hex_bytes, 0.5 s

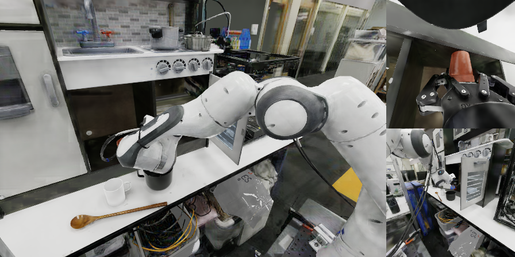R -273 483 681, -66 58 48, -58 1 -81, 71. Camera 540, 2 49 87, 100 -4 0

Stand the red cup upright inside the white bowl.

7FF8058037EF8067FAA4D
